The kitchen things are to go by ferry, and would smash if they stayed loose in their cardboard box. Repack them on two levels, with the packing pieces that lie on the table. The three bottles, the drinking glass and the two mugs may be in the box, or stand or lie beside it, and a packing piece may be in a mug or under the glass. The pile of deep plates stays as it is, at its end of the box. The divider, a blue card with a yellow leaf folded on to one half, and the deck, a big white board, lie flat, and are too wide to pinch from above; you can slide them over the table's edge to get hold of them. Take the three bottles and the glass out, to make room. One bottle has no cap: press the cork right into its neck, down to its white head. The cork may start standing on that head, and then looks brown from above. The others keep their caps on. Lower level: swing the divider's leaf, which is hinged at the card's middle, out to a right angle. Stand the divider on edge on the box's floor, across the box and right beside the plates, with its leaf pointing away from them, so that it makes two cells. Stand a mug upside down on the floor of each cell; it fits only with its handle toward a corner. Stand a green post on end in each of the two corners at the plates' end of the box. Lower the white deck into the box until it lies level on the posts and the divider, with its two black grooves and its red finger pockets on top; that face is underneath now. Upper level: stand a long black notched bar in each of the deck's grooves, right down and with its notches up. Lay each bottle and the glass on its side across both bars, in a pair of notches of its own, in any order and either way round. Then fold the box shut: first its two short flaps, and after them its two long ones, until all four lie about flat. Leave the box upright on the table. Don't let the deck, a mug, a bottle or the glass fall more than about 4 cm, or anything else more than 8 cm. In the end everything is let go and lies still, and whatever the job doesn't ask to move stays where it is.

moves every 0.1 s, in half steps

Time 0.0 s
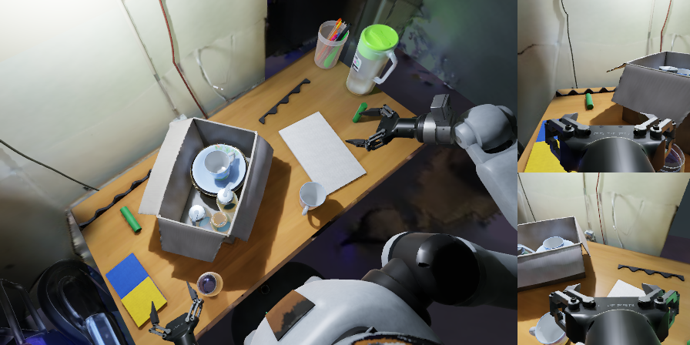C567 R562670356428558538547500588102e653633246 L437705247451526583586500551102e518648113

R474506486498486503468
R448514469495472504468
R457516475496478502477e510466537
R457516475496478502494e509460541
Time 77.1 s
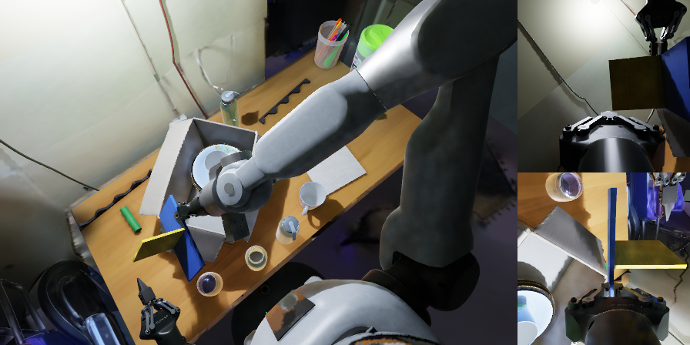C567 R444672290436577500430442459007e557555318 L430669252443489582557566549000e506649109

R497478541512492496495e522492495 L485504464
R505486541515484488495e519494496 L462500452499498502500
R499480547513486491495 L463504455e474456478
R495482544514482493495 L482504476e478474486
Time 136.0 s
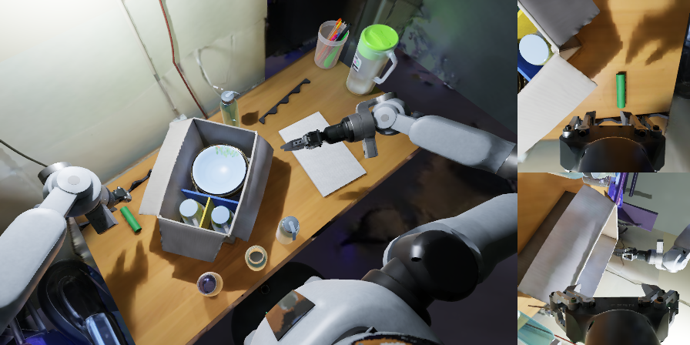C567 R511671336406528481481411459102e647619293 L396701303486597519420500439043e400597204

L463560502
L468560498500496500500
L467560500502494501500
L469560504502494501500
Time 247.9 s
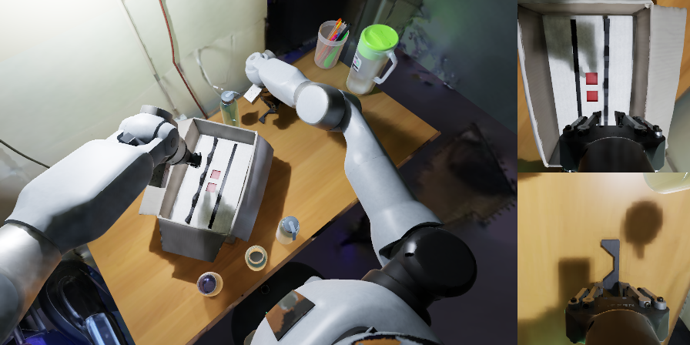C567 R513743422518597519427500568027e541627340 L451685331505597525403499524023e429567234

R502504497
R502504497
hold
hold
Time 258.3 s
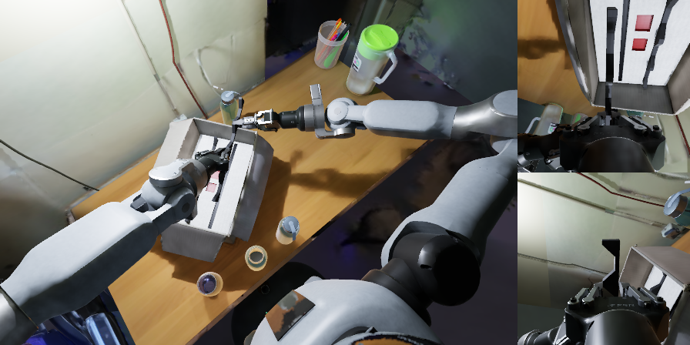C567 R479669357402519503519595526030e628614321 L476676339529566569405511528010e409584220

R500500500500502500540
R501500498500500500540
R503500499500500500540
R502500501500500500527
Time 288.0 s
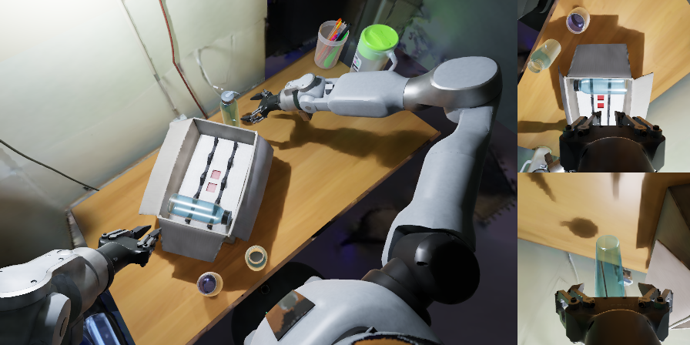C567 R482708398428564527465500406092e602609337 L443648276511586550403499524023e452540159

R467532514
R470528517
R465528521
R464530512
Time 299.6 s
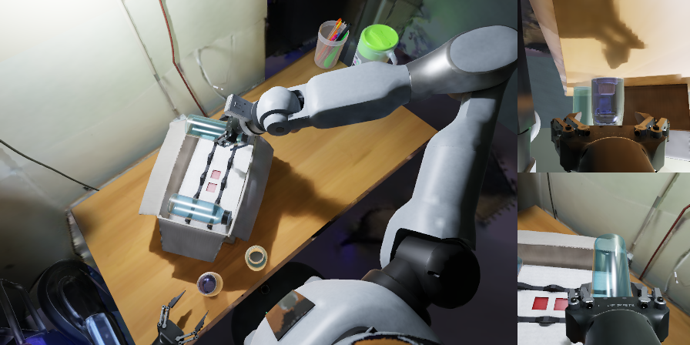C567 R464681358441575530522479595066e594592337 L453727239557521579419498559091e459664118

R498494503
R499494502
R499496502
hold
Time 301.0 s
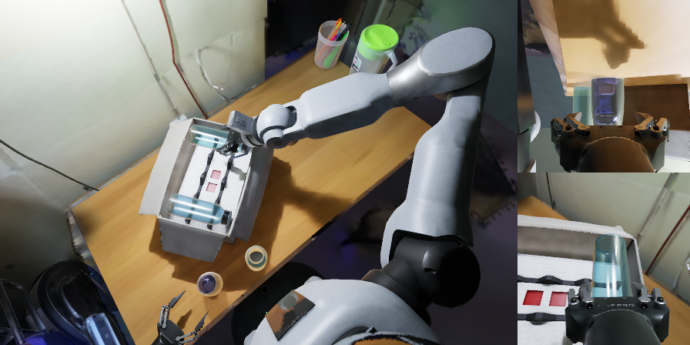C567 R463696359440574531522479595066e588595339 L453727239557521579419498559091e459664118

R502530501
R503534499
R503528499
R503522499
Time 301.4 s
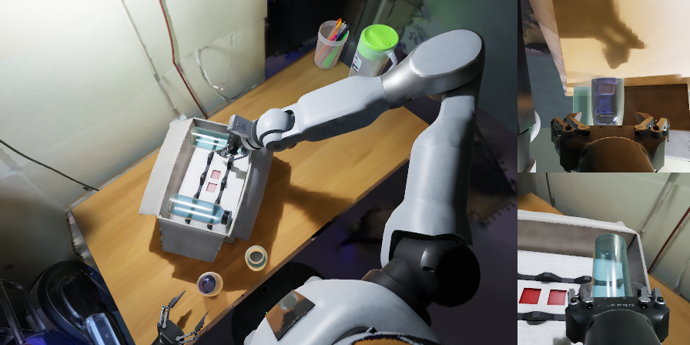C567 R463700359440574531522479595066e586597340 L453727239557521579419498559091e459664118

R504520498
R504518498
R501516498
R503516499
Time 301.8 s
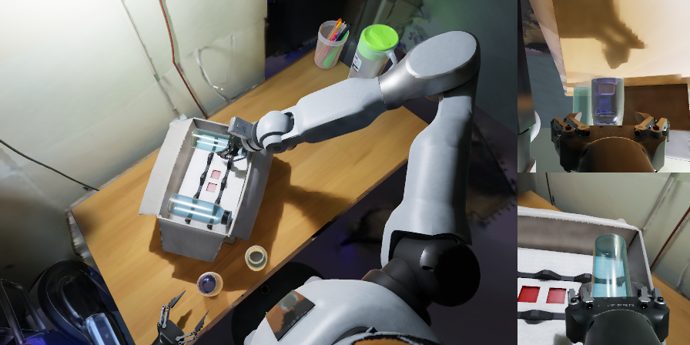C567 R463703359440574531522479595066e585597341 L453727239557521579419498559091e459664118

R503518499
R503514499
R501508498
R501506498
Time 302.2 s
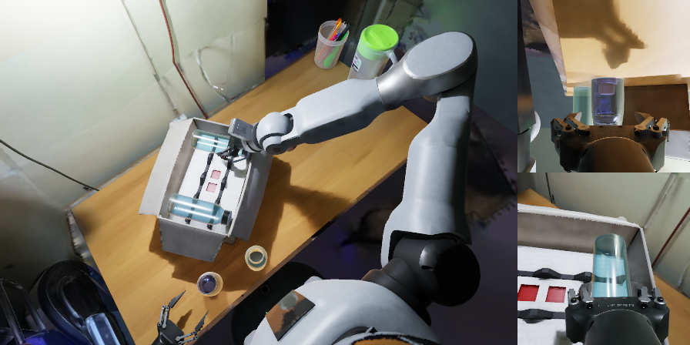C567 R463704359440574531522478595066e585598341 L453727239557521579419498559091e459664118

R502506497
R503504499
R502504497
R502506497
R502506497
R502506497
R502506497
R502506497
R501504498
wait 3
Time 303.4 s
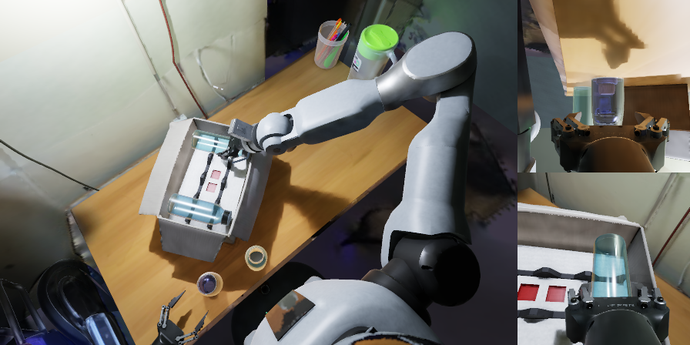C567 R463704359441574531522478595066e585598341 L453727239557521579419498559091e459664118

R501500498502500501514
R501500498502500501507
hold
R504504500
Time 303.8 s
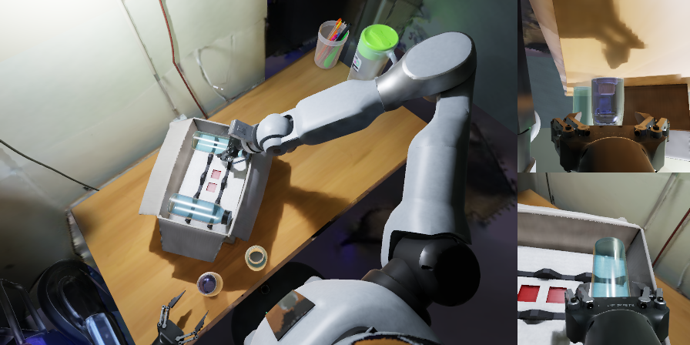C567 R462704359440573531522478595072e585598341 L453727239557521579419498559091e459664118

R504504500
R503504499
R521480490
R540456478
R535432482
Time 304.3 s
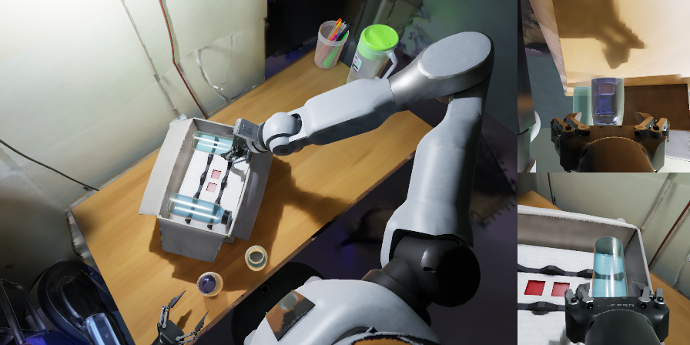C567 R467698357440574531522478595072e591596339 L453727239557521579419498559091e459664118

R526426486
R512420493
R502418497
R497448501e509470487
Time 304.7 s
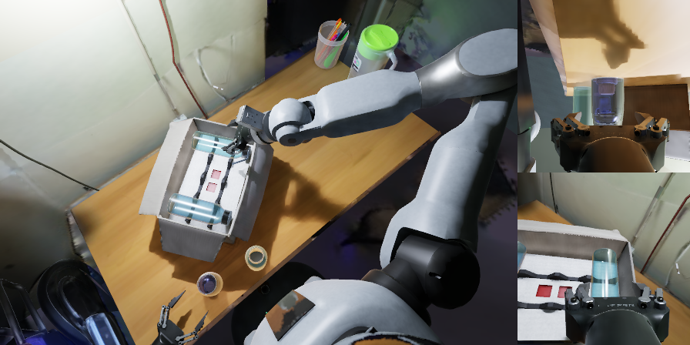C567 R469684355440574531523478595072e599592335 L453727239557521579419498559091e459664118

R499482502e499480494
R504504498
hold
hold
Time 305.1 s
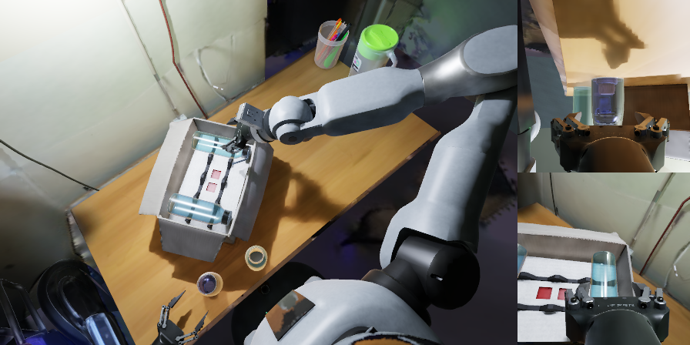C567 R469683355440574531522478595072e599590334 L453727239557521579419498559091e459664118

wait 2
L505496510494498501500
L513492520490498505500
L524496530494500506500
L524502532
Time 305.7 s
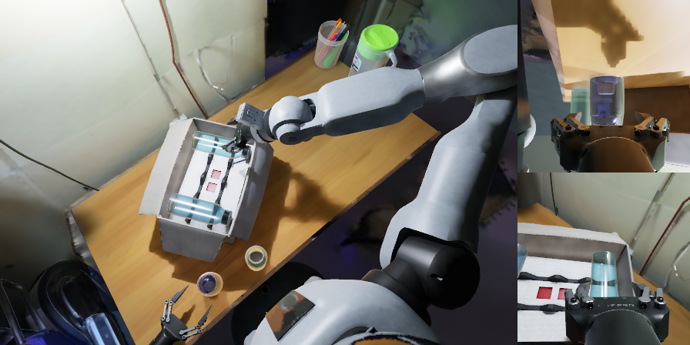C567 R470683355440574531522478595072e599589334 L456727244556527579419499558091e459664117

L522506528
L517504522
L513504518e482500505
L509504515e478496505
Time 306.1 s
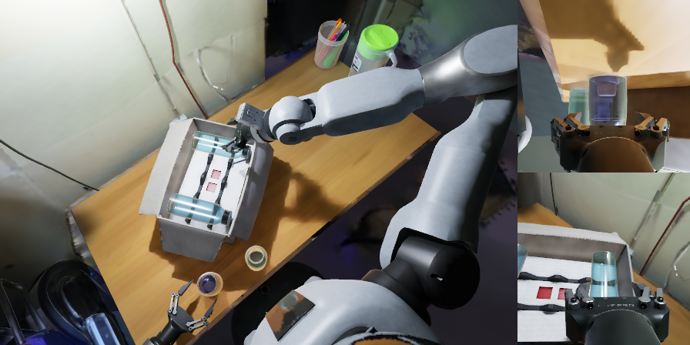C567 R470683355440574531522478595072e599589334 L459729248555527579418499558091e459666119

L509504513
L511504512
L509504513
L509502513e481496504
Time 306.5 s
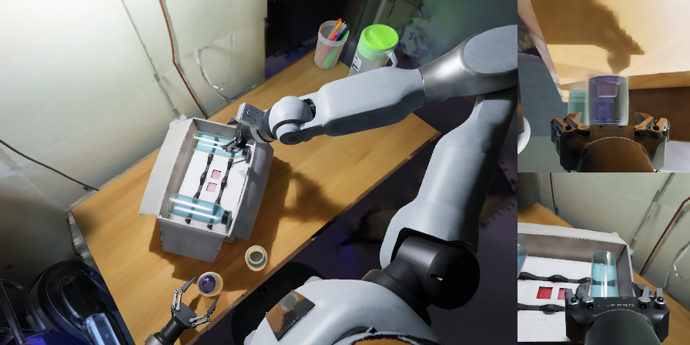C567 R470683355440574531522478595072e599589334 L461729251556527579418499558091e458666120

L505502508e477490502
L504500500
hold
hold
hold
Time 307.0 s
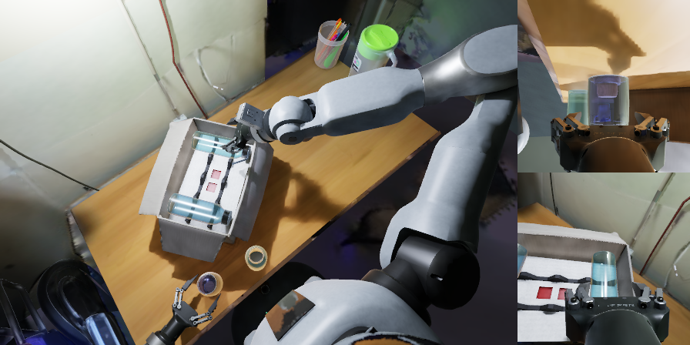C567 R470683355440574531522478595072e599589334 L461729251556527579419499558091e455665120

L500500500501500498460
L500500500501500498460
L500502500500500500460
L500502500500500500460
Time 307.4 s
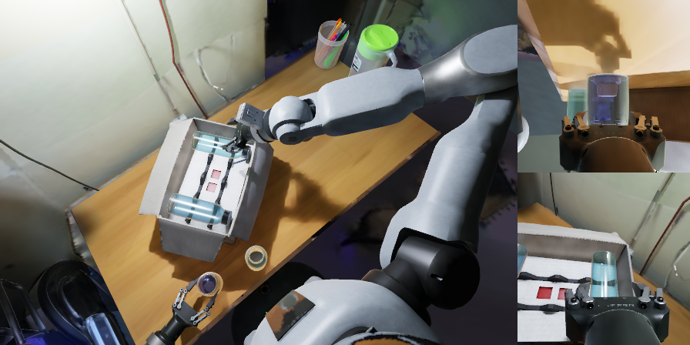C567 R470683355440574531522478595072e599589334 L462729251556526579418499558069e455665120

L500502500500500500460
L500502500500500500460
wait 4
R496484521499498502500 L498472499
R492470542497494505500 L498442499
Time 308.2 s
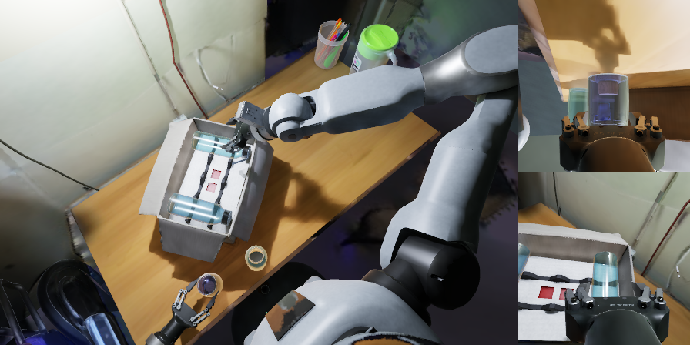C567 R469681356439574529520479596072e599589334 L461727251556527579418500558069e455663119

R491458563499496509500 L501418503
R496472547498500506500e504480490 L504442505e475456484
R492464557497496508500e499476490 L506430513493500496490e464446486
R488450575498490511500 L507404519484498488490
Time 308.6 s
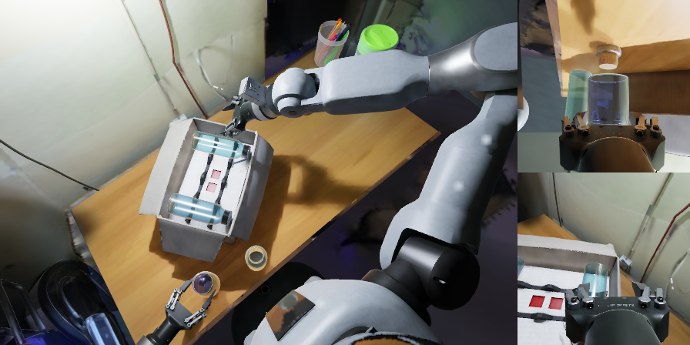C567 R466674365434571523515483597072e600586332 L461713252555529578418505556069e449653115

R489438600499494513500 L513390532482496484490
R488438597497494512500 L515402536475494479490
R492460564500498507500 L514414533475494479490
R496486528 L514422530479494484490
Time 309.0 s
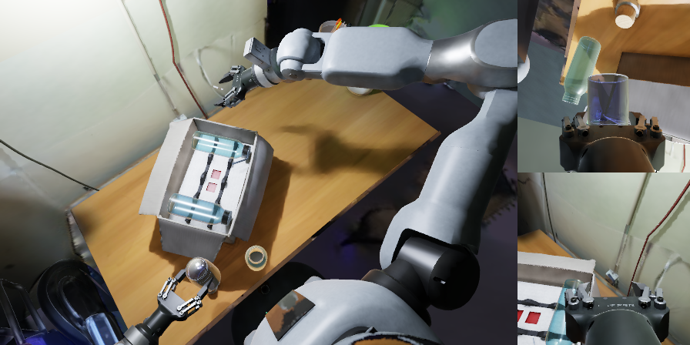C567 R465664380428567520513485598072e599585332 L462695258555535576417528548069e443646115

L514442523484496488490e470480509
L511442528483496486490e463484517
Re494488498 L506440535475490484490
Re492486497 L507452526485494493490
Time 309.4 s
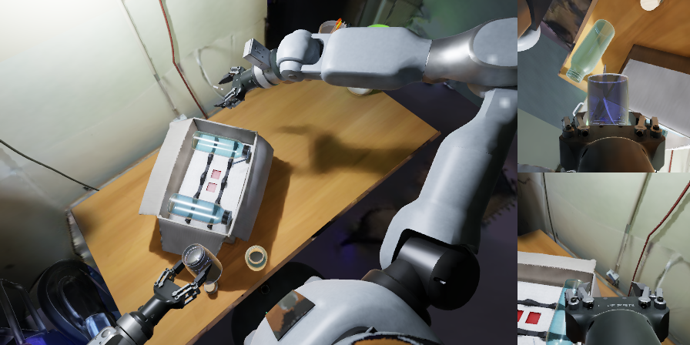C567 R464665380428567520513485598072e599585332 L463686264555540573418544537069e437644118

L511460528485494493490e452466524
R501496503 L506458539474486488490e426442538
L505460544470484491490
L508466543472482492490
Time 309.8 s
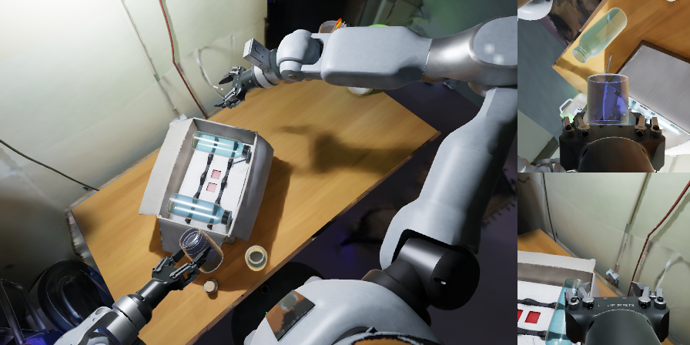C567 R465665380429567520513485598072e598584332 L463677273550549571419557517069e422630128

L504480543471480493490
L503486544472480496490e420302606
L497498541469480499490
L501498543471480498490
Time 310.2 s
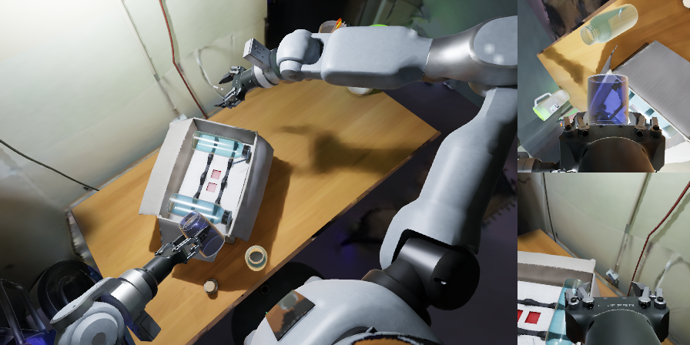C567 R464665380428567520513485598072e598584332 L463674282541562567422562490069e408596149

L497502546471478498490
Re495490497 L493500548472478499490
Re495488497 L493500548471478498490
L492500550471478498490
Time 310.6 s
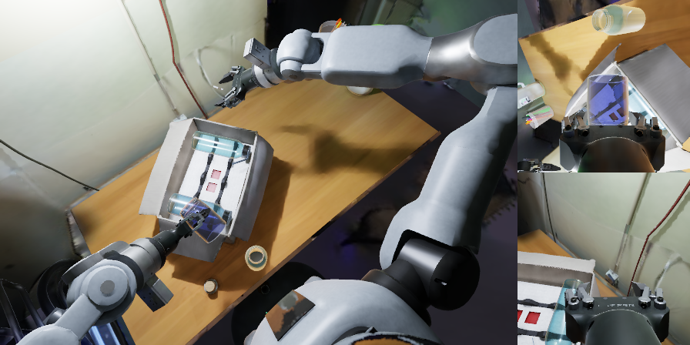C567 R465665380428567520513485598072e598583332 L462675291532576557428558463069e408575173

L492500550472478499490
L490500548471478498490
L490500548472478496490
L490500548472480496490
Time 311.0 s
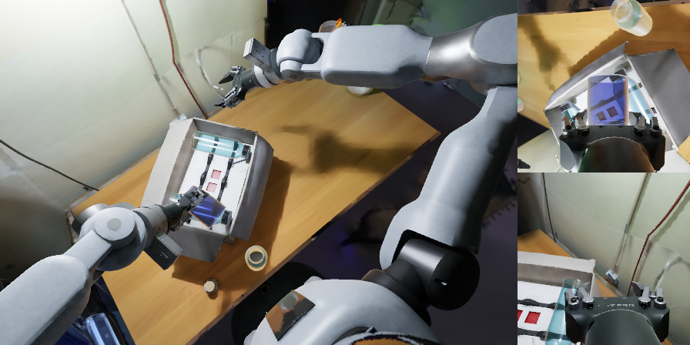C567 R465665380428567520513485598072e598582332 L461676299526587542438549439069e413565194

L491504544470480495490
L491502547470480495490
L490502546470480495490
L493504545471480493490
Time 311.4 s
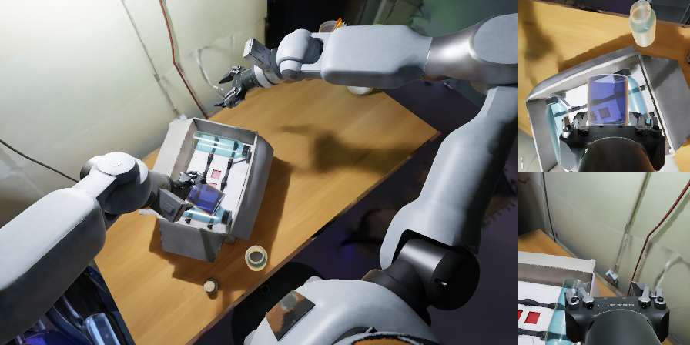C567 R465665380428567520513485598072e598582332 L460678306525594524451534420069e420562212

L492504542471480493490
L494504543471480493490
L494504543474480493490
L492502538477484495490e504544560
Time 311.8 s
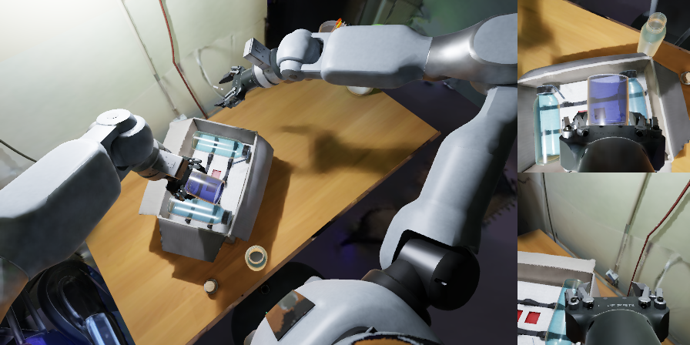C567 R465665380428567520513485598072e598582332 L459679312527596506464516408069e425566228

L494502532483488496490e497544546
L502498523493492496490
L502498515492494497490
L501500513489494498490
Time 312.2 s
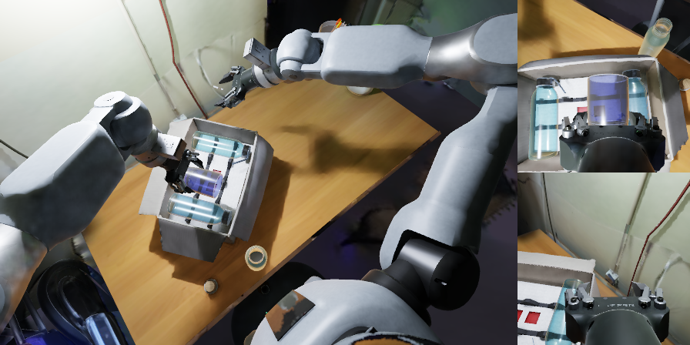C567 R465665380428567520513485598072e598582332 L458679316529596500470509405069e425572234

L504502517492494497490e498530525
L500500514492494497490e494532520
L503502514490494496490
L503502514490494496490
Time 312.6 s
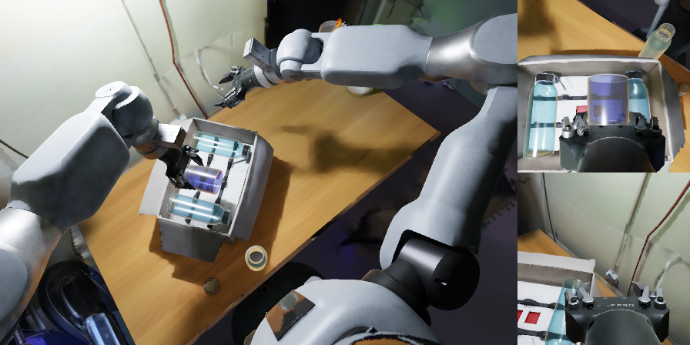C567 R465665380428567520513485598072e598582332 L458680318530595494474502403069e425577239

L504500512495496497490
L502498508
Re495492497 L505498503
Re495492497 L507498500
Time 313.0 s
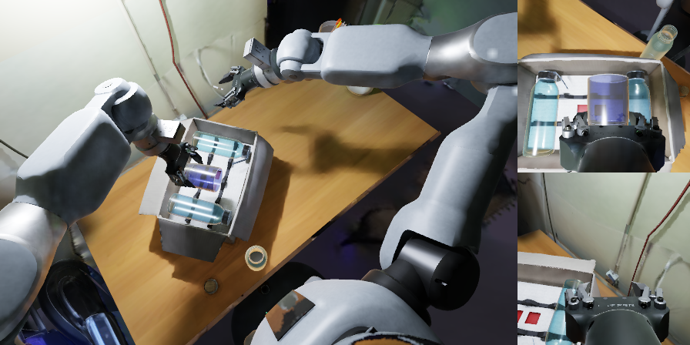C567 R464665380428567520513485598072e597582331 L457680319531595493476501403069e426579241

L507498500
hold
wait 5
L500530500
L499560502
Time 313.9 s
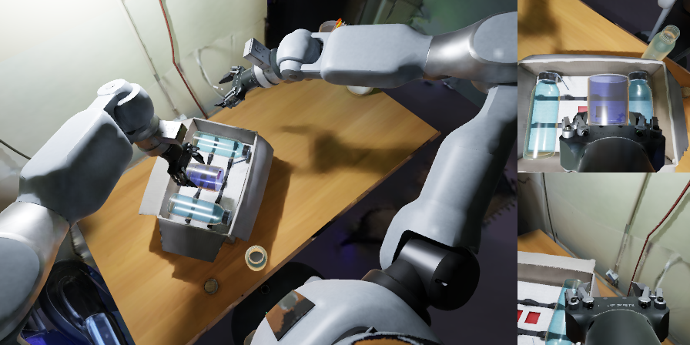C567 R464665380428567520513485598072e597581331 L458683320532595494476501403069e426580242

L498554499
L497548498
L498550503e489538510
L497554498e486542510
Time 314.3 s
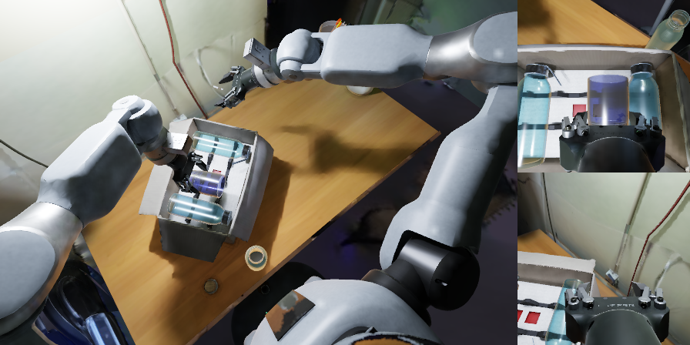C567 R464665380428567520513485598072e597581331 L458695319531595492475500403069e424586244

L502528501
L498518503
L497522505
L497526501
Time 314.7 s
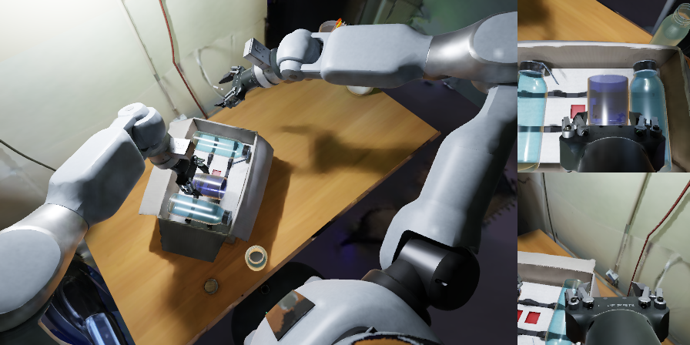C567 R464665380428567520513485598072e597581331 L459700319532595493476501403069e423590245

L494522501e492528502
L496516502e490528501
L499514502
L499512502
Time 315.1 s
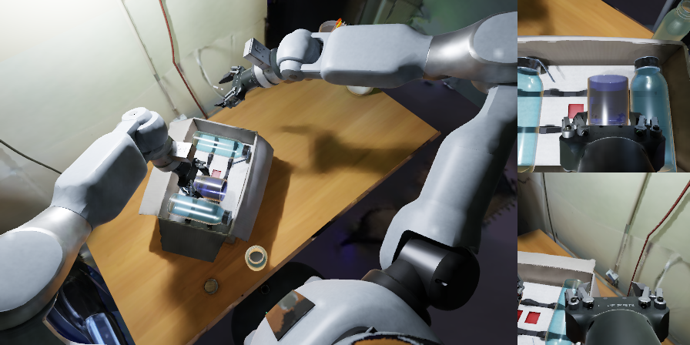C567 R464665380428567520513485598072e597581331 L459703319532595493475501403069e422593245

L496514502
L496512502
L496508502e494516501
L496504502e496514500
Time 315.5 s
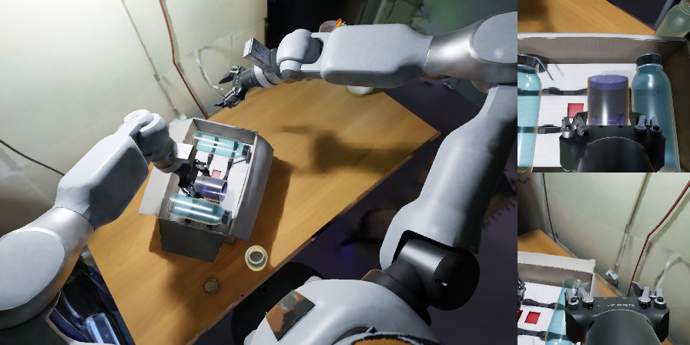C567 R464665380428567520513485598072e597581331 L458705319531595493475501403069e421595245

hold
L497500501
L497498501
L497500501
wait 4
L497500501500502500514
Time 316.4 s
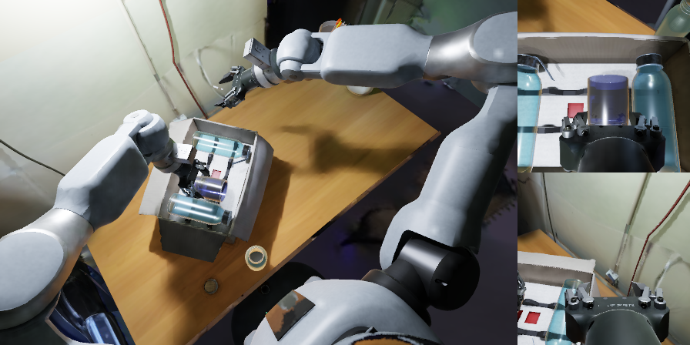C567 R464665380428567520513485598072e597581331 L458705319532595493475501403069e421596245

L497500501500502500507
L500500500500500500505
hold
hold
hold
